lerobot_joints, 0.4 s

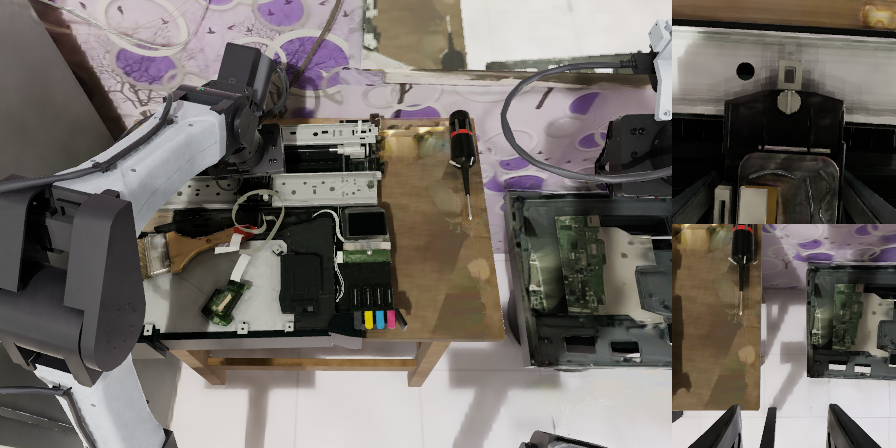R joints -12 77 98 -83 -6 -12, 278 -275 314, 47 0 -88, 2 -100 1, 43. L joints -14 111 82 -39 -8 -19, 442 140 89, 41 4 -91, 10 -99 1, 57. Camera -6 -5 732, 47 2 -88, 1 -100 -2
{"right_j1.pos": -12.3, "right_j2.pos": 77.1, "right_j3.pos": 97.8, "right_j4.pos": -83.1, "right_j5.pos": -5.6, "right_j6.pos": -12.3, "right_grip.pos": 43, "left_j1.pos": -14.5, "left_j2.pos": 110.5, "left_j3.pos": 82.0, "left_j4.pos": -38.5, "left_j5.pos": -7.9, "left_j6.pos": -18.9, "left_grip.pos": 58}

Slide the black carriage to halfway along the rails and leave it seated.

{"right_j1.pos": -12.3, "right_j2.pos": 77.1, "right_j3.pos": 97.8, "right_j4.pos": -83.1, "right_j5.pos": -5.6, "right_j6.pos": -12.3, "right_grip.pos": 44, "left_j1.pos": -14.4, "left_j2.pos": 110.3, "left_j3.pos": 81.6, "left_j4.pos": -37.9, "left_j5.pos": -8.4, "left_j6.pos": -18.9, "left_grip.pos": 57}
